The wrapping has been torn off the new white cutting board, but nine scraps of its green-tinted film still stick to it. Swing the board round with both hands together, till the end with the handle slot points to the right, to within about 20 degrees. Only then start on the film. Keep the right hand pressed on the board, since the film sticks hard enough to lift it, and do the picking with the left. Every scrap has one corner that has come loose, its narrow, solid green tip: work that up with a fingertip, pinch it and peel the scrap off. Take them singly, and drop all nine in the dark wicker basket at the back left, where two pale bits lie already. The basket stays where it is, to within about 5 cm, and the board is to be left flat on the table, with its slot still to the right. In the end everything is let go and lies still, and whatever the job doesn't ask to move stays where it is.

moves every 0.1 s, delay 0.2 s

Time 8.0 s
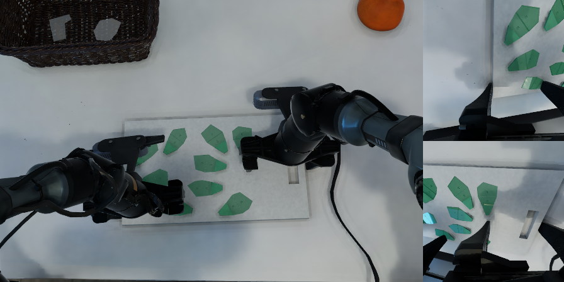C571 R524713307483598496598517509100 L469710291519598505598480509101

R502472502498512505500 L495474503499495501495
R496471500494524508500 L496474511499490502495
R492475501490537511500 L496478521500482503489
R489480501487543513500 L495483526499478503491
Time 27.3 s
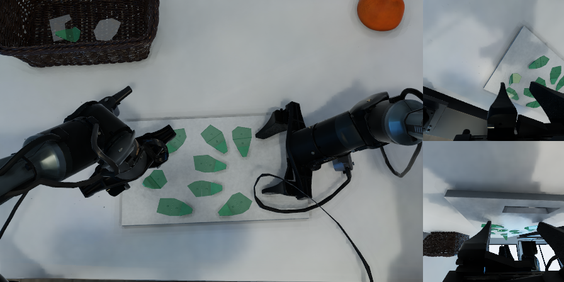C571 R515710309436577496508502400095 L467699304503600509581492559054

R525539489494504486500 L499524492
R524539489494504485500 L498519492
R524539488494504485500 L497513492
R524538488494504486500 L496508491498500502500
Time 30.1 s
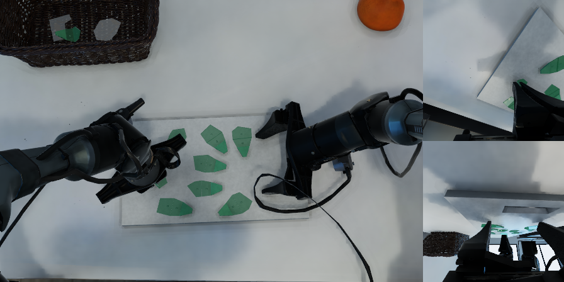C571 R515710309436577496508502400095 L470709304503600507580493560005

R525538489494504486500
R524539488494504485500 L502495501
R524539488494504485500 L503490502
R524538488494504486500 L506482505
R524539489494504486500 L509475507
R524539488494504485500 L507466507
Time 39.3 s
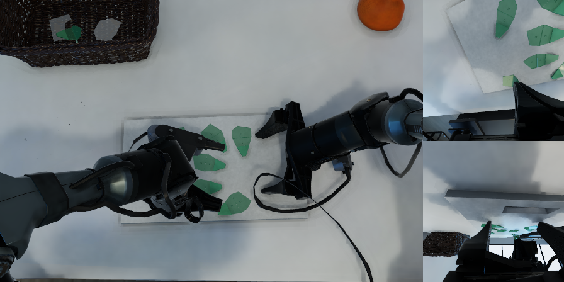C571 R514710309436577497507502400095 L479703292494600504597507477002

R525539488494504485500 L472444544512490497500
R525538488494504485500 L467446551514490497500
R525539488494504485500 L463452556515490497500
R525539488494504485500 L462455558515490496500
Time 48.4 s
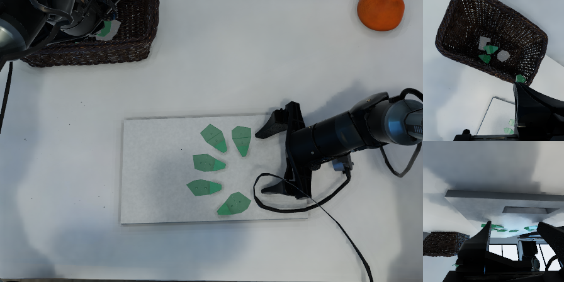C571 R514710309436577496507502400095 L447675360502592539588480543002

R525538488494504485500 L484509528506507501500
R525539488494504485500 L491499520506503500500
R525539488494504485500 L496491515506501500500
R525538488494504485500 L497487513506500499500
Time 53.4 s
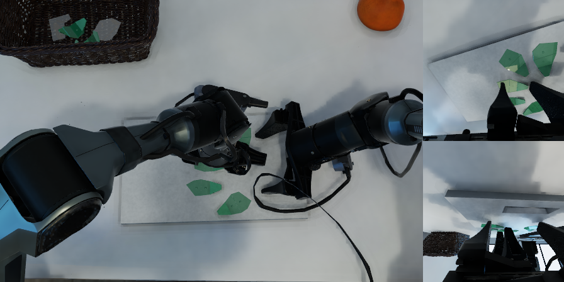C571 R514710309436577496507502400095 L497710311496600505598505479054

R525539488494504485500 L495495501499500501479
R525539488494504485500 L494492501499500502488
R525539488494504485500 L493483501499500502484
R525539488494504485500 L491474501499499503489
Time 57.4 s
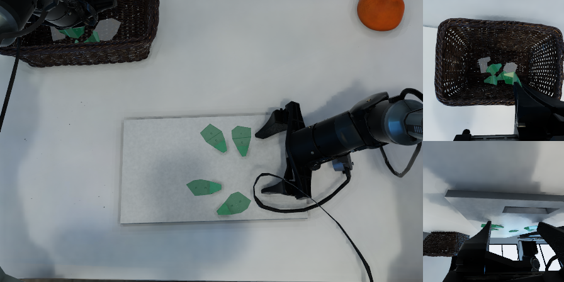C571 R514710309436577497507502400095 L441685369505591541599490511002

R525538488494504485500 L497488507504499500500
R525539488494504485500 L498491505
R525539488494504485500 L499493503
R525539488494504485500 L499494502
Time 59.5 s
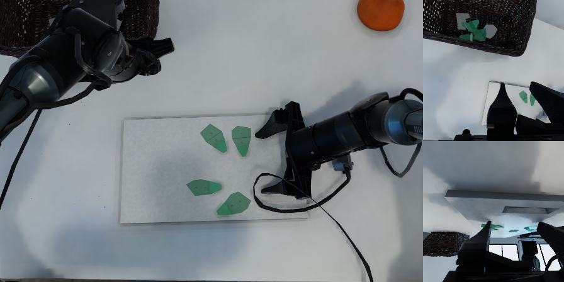C571 R514710309436577497507502400095 L468680339506594534595484526054

R525539488494504485500 L547526430486491500500
R525539488494504485500 L547527429485491500500
R525538488494504485500 L546529429484491501500
R525539488494504485500 L544536429484492502500
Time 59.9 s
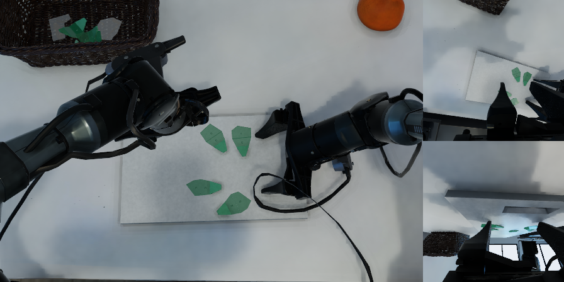C571 R514710309436577497507502400095 L485684318507597524592485536054

R525539488494504485500 L542541431485492503500
R525539488494504485500 L527547451489494503500
R525539488494504485500 L514550469492496503500
R525539488494504485500 L503545484495498503500
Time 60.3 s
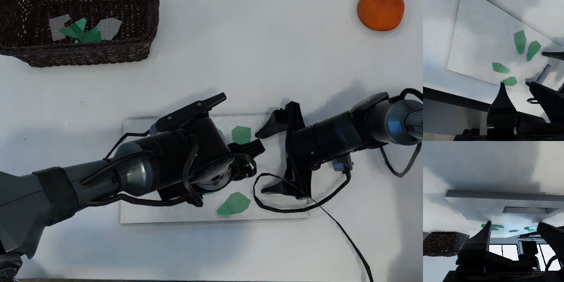C571 R514710309436577497507502400095 L500693297506599512589489545054

R525538488494504485500 L497540490496499503500
R525539488494504485500 L495532491497500503500
R525539488494504485500 L495526491497500503500
R525539488494504485500 L494519491497500503500
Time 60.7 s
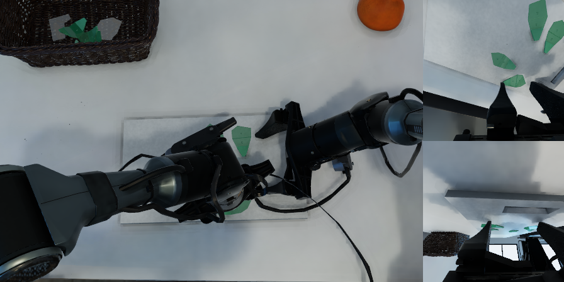C571 R514710309436577497507502400095 L503705294506599509587491548054

R525539488494504485500 L493514491497500503500
R525539488494504485500 L493512491497500503500
R525538488494504485500 L492511491497500504500
R525538488494504485500 L492511491497500504500
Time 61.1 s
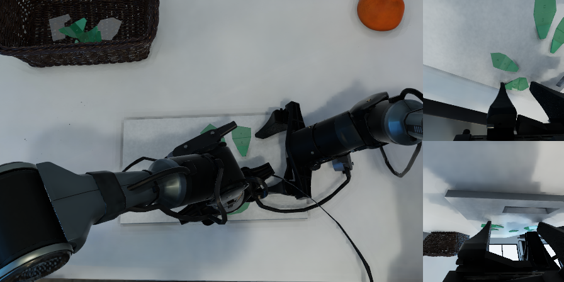C571 R514710309436577497507502400095 L503708294506599509587490548054

R525539488494504485500 L492511491497500504500
R525539488494504485500 L494509492497500503500
R525539488494504485500 L497505494
R525539488494504485500 L498502497
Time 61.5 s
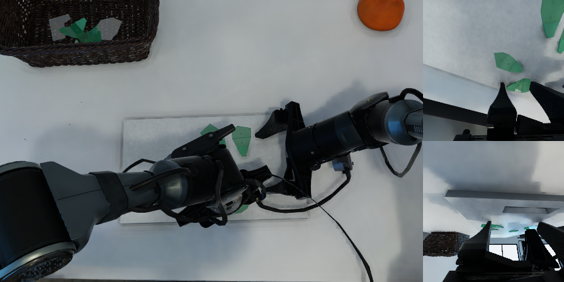C571 R514710309436577497507502400095 L502710293504600508587492548054

R525539488494504485500 L499501498
R525539488494504485500 L499501498
R525539488494504485500 L499501498
R525539488494504485500
R525539488494504485500
R525538488494504485500 L502500500500500500477
R525538488494504485500 L505499502500500501477
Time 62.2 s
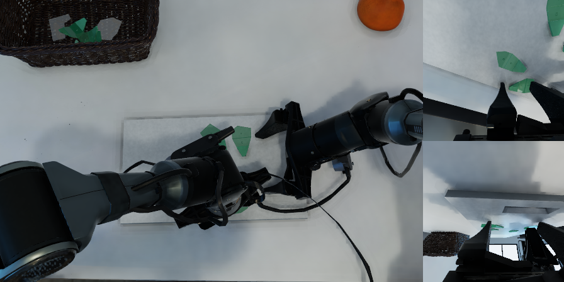C571 R514710309436577497507502400095 L502710292504600507587493548054

R525539488494504485500 L504496503500500501479
R525539488494504485500 L504492504500500500489
R525539488494504485500 L504483504501500499484
R525539488494504485500 L505474505502500498488
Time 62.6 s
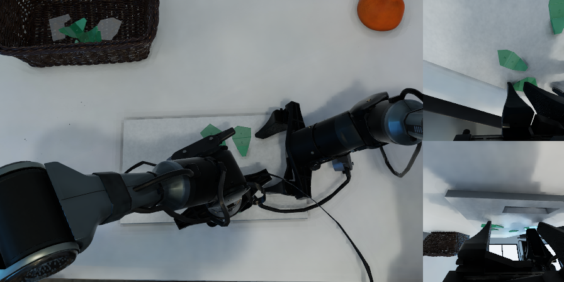C571 R514710309436577497507502400095 L501710291502600505588496548026

R525539488494504485500 L507475506502500497491
R525539488494504485500 L507480506503500497500
R525538488494504485500 L504500505503500497518
R525539488494504485500 L503516505502500497520
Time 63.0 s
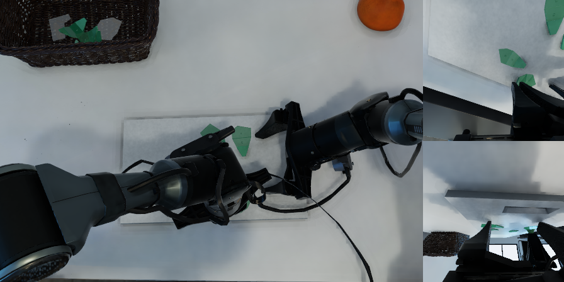C571 R514710309436577497507502400095 L501707291501600505588497548008

R525539488494504485500 L503516505502500498505
R525539488494504485500 L502512506
R525539488494504485500 L503501506502500498476
R525539488494504485500 L502497506502500499478
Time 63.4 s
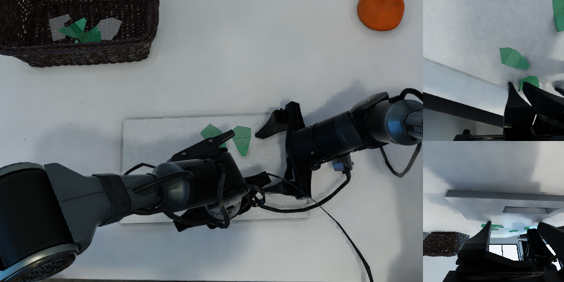C571 R514710309436577497507502400095 L501710290502600505588496548024

R525539488494504485500 L500492505501500501492
R525539488494504485500 L500486505
R525539488494504485500 L504478508
R525539488494504485500 L508471510
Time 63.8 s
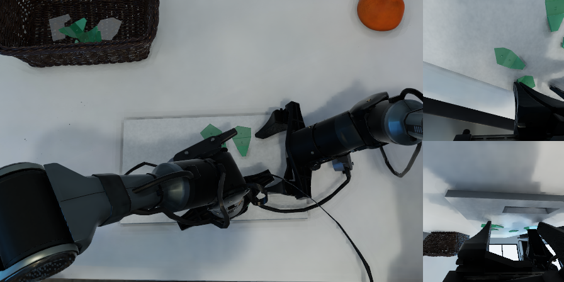C571 R514710309436577497507502400095 L503710291505600506588493547001

R525539488494504485500 L506461511
R525538488494504485500 L502454510
R525538488494504485500 L483443522506501501500
R525539488494504485500 L472438539511503499500
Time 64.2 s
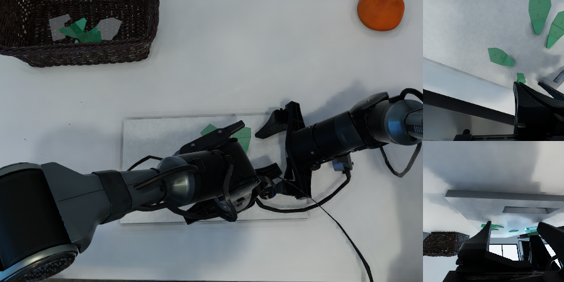C571 R514710309436577497507502400095 L505704292503600506588495548002

R525539488494504485500 L460440553515504500500
R525539488494504485500 L454442561517505501500
R525538488494504485500 L451448564517506501500
R525539488494504485500 L448451565517506501500
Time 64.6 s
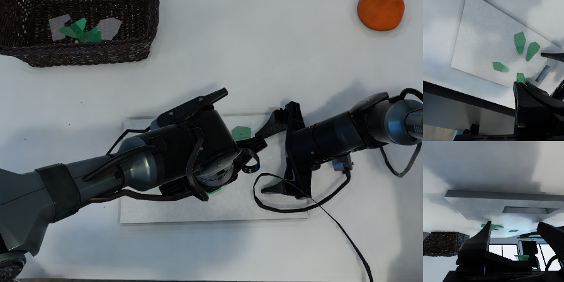C571 R514710309436577497507502400095 L497687302503599513589491545002

R525539488494504485500 L446459567516506502500
R525539488494504485500 L444465568515506502500
R525539488494504485500 L442474569514507502500
R525538488494504485500 L441479570514507502500
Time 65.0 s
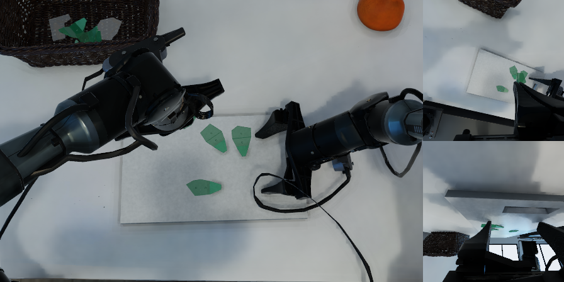C571 R514710309436577497507502400095 L481676322503597526591487539002

R525538488494504485500 L443482572515507502500
R525539488494504485500 L444485572514507502500
R525539488494504485500 L444495570512507502500
R525538488494504485500 L444503568510507503500
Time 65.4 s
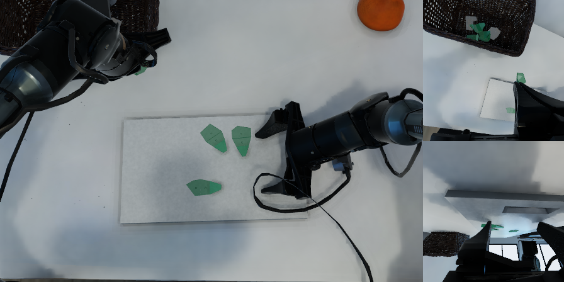C571 R514710309436577497507502400095 L462673343503593536594485531002

R525539488494504485500 L451511560508506502500
R525539488494504485500 L458516552507505502500
R525539488494504485500 L469512540506503502500
R525539488494504485500 L477507531505502502500
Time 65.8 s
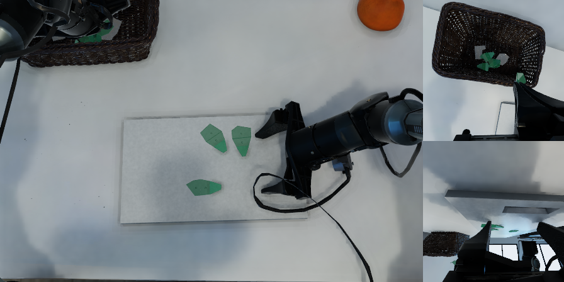C571 R514710309436577497507502400095 L446678362504591541596485524002

R525539488494504485500 L486497522505501501500
R525539488494504485500 L491491515505501500500
R525539488494504485500 L493488512505500500500
R525539488494504485500 L493487511506500501500
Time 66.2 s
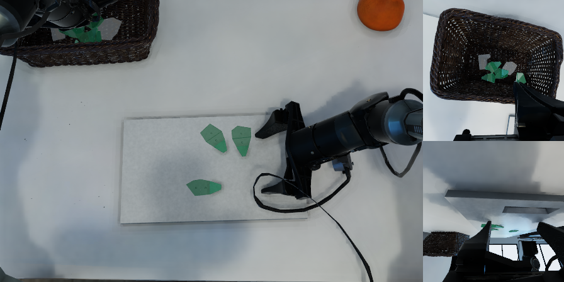C571 R514710309436577497507502400095 L441685369505591540597486521002

R525539488494504485500 L493488510505500501500
R525539488494504485500 L493488510505499501500
R525539488494504485500 L494489508504500501500
R525539488494504485500 L496492505503500501500
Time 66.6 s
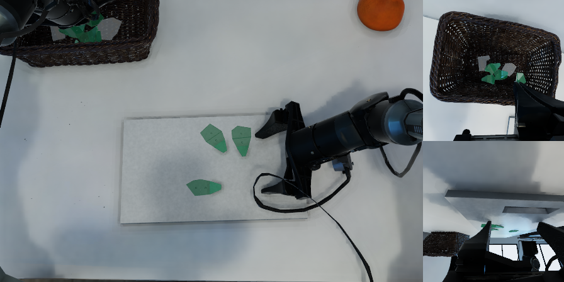C571 R514710309436577497507502400095 L441684370505591542597485520002

R525538488494504485500 L498495503
R525539488494504485500 L499497501
R525539488494504485500 L499497500
R525539488494504485500 L499498500
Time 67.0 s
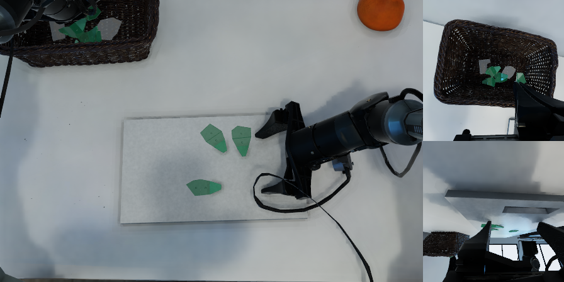C571 R514710309436577497507502400095 L440682372505590544597485520002

R525539488494504485500
R525539488494504485500
R525539488494504485500
R525539488494504485500
R525539488494504485500
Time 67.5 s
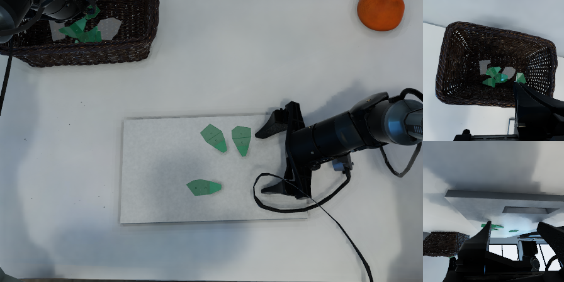C571 R514710309436577497507502400095 L440682372505589544597485520002

R525539488494504485500
R525538488494504485500
R525538488494504485500 L508500491499501500540
R525539488494504485500 L515500482497501501540
R525539488494504485500 L532501461494503503540
R525538488494504485500 L548502444490505504521
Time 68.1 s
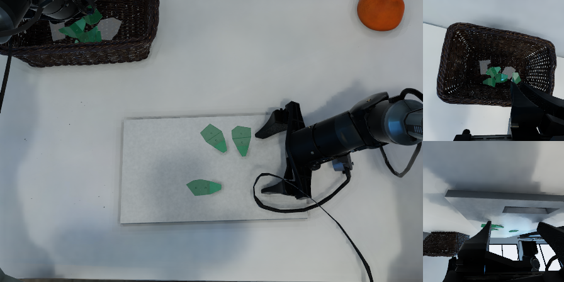C571 R514710309436577497507502400095 L440681371505589545597485520023

R525538488494504485500 L556504433488506504508
R525539488494504485500 L556506429487505504500
R525539488494504485500 L553511428486505505500
R525539488494504485500 L552516428485505505500
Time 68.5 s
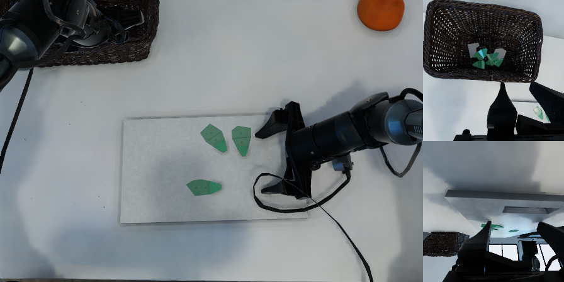C571 R514710309436577497507502400095 L455680355504592538599490514054

R525539488494504485500 L551522429484505506500
R525539488494504485500 L550525429484504506500
R525539488494504485500 L549527429484504506500
R525539488494504485500 L548530429484504506500
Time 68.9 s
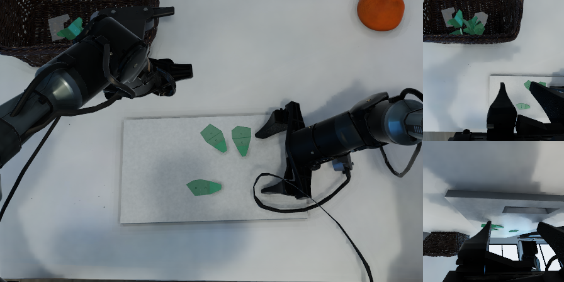C571 R514710309436577497507502400095 L473683332502597526600496507054

R525539488494504485500 L546538430483504506500
R525539488494504485500 L544543430483504506500
R525539488494504485500 L528548448486502506500
R525539488494504485500 L514551466490500505500
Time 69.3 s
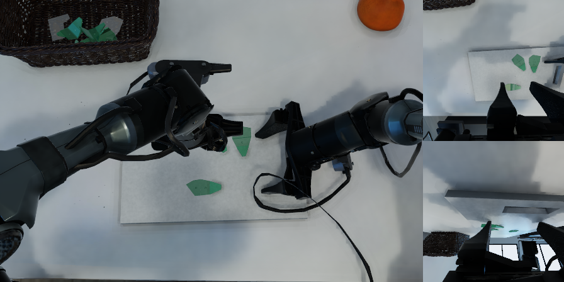C571 R514710309436577497507502400095 L490690312500599514600500500054

R525538488494504485500 L503546481494499504500
R525539488494504485500 L499539489497499502500
R525539488494504485500 L498530491497499502500
R525539488494504485500 L498524492497499502500
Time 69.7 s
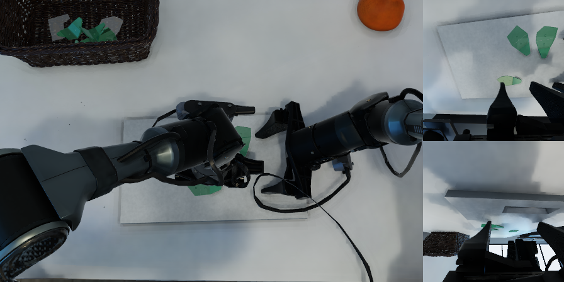C571 R514710309436577497507502400095 L495704302496600506600504498054

R525539488494504485500 L497517492497499503500
R525539488494504485500 L496513492497499503500
R525539488494504485500 L495510492497499503500
R525538488494504485500 L495509492497499503500
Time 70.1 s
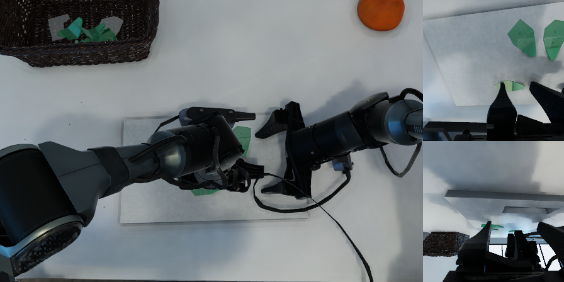C571 R514710309436577497507502400095 L496709302497600506600503498054

R525539488494504485500 L495509491497499503500
R525539488494504485500 L495509491497499503500
R525539488494504485500 L496507493498500503500
R525539488494504485500 L498504495
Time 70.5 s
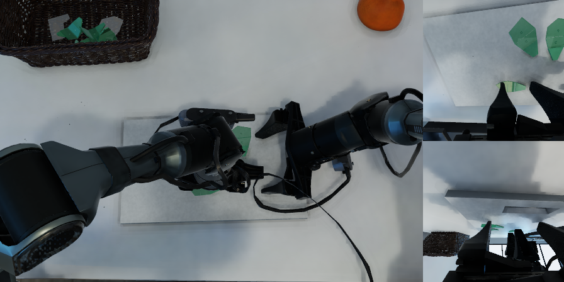C571 R514710309436577497507502400095 L495710301496600505600504498054

R525539488494504485500 L498503496
R525538488494504485500 L497501497499500501477
R525539488494504485500 L496499498499500501477
R525539488494504485500 L496496498499500501479
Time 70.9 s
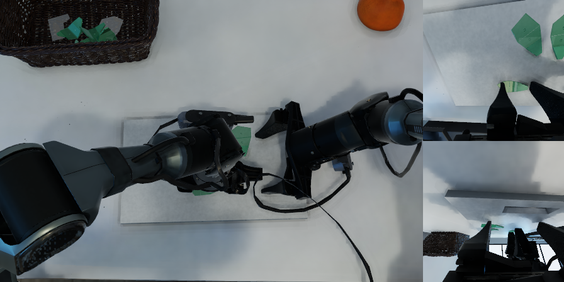C571 R514710309436577497507502400095 L495710301495600505600505499049

R525538488494504485500 L493493498498500502488
R525539488494504485500 L492484497498500503484
R525539488494504485500 L491475497498500504489
R525538488494504485500 L490479497498500505491
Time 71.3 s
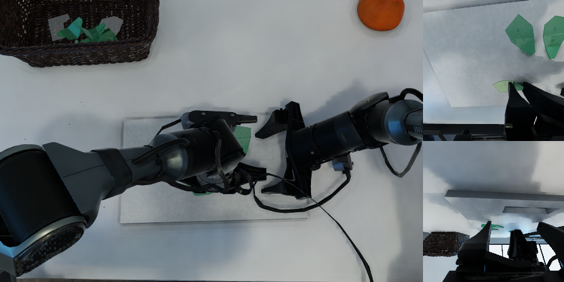C571 R514710309436577497507502400095 L497710301499600505600501499020

R525539488494504485500 L494486499499501503500
R525539488494504485500 L500504503500501501518
R525538488494504485500 L503519504501501500521
R525539488494504485500 L503519504501501500506
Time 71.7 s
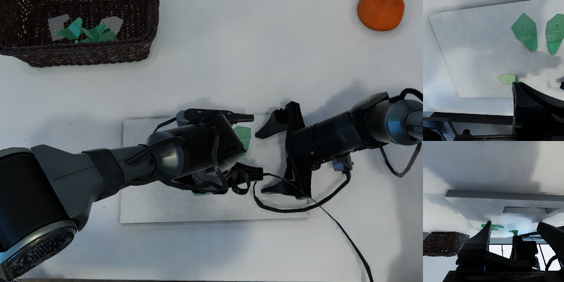C571 R514710309436577497507502400095 L495706299494600503600506500011

R525539488494504485500 L502515504
R525539488494504485500 L499504502501500500476
R525539488494504485500 L498497502501500500477
R525538488494504485500 L500492502501500498492
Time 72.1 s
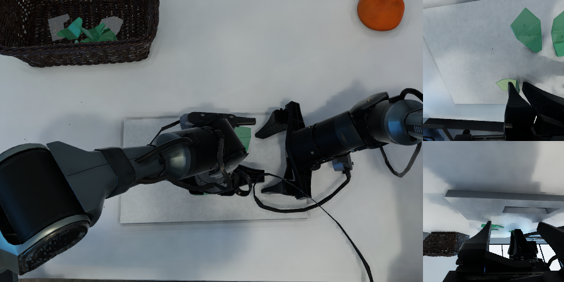C571 R514710309436577497507502400095 L495710300493600503600507499017

R525539488494504485500 L495487501
R525539488494504485500 L490479501
R525538488494504485500 L486471501
R525539488494504485500 L486462502
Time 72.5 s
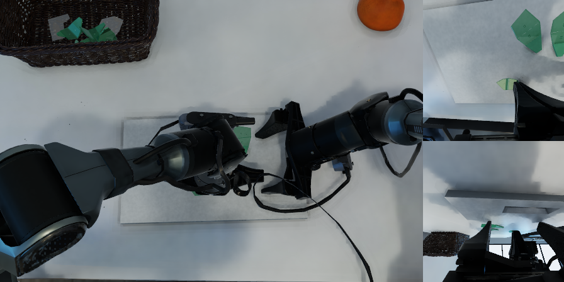C571 R514710309436577497507502400095 L495709300495600504600505499002

R525539488494504485500 L493457504
R525539488494504485500 L488444520506505498500
R525539488494504485500 L480439534510508497500
R525539488494504485500 L470440548514510497500
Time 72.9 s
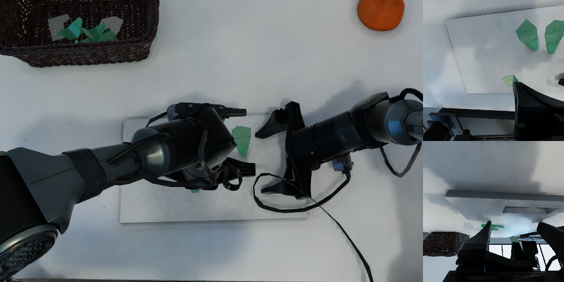C571 R514710309436577497507502400095 L491699301494600504600506499002

R525539488494504485500 L464442555517511497500
R525539488494504485500 L460450560517513498500
R525539488494504485500 L459455563517514499500
R525538488494504485500 L457465566516514500500
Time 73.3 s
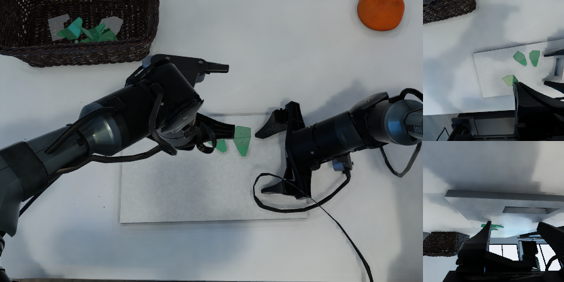C571 R514710309436577497507502400095 L483682315500599517599502490002

R525539488494504485500 L456472569515515500500
R525539488494504485500 L456479571515515501500
R525538488494504485500 L457485572514515502500
R525539488494504485500 L458498570512515502500
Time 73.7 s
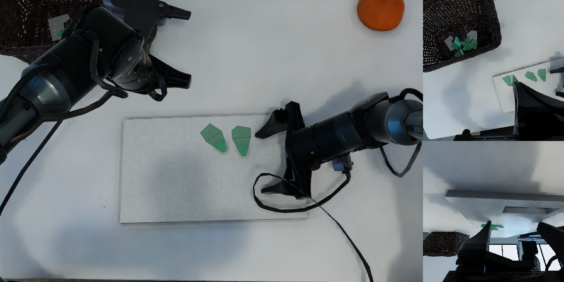C571 R514710309436577497507502400095 L469673336504595531597504475002

R525539488494504485500 L459507569511514502500
R525539488494504485500 L465516560508512502500
R525539488494504485500 L470521552506510502500
R525538488494504485500 L479518538504508502500
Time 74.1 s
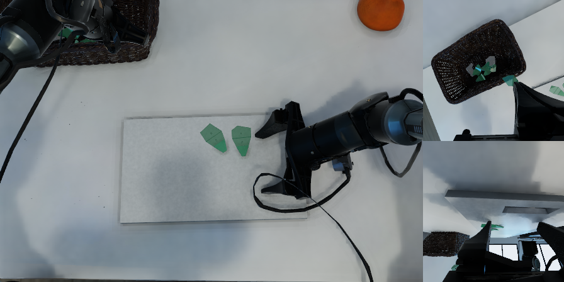C571 R514710309436577497507502400095 L455674359508591540592509461002

R525539488494504485500 L486513528504506501500
R525539488494504485500 L493503517503503500500
R525539488494504485500 L497496511503501500500
R525539488494504485500 L499493508503500499500
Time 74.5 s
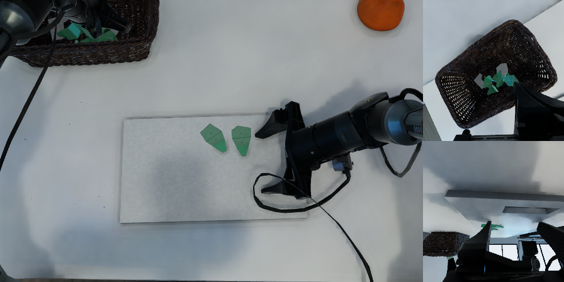C571 R514710309436577497507502400095 L449683369509591541588512454002

R525539488494504485500 L500493507503500499500
R525539488494504485500 L499493506
R525539488494504485500 L500493506
R525539488494504485500 L500494505
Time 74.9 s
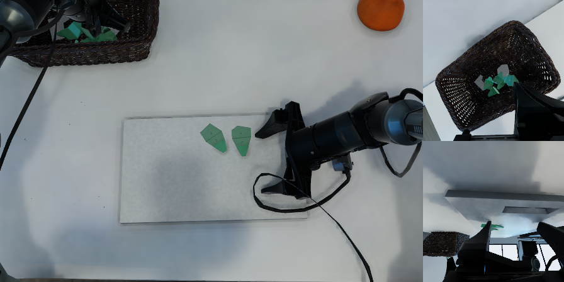C571 R514710309436577497507502400095 L449683370510591541588512454002

R525539488494504485500 L499496503
R525538488494504485500 L499498502
R525539488494504485500
R525539488494504485500
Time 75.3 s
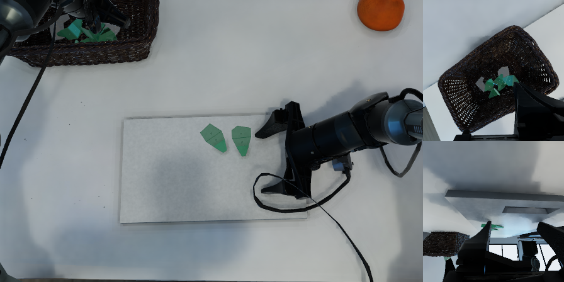C571 R514710309436577497507502400095 L449682371510590543588512454002

R525539488494504485500
R525539488494504485500
R525538488494504485500 L508500492499502502540
R525539488494504485500 L516499484497504503540
R525539488494504485500 L534499466494509506540
R525539488494504485500 L549499449491512508521
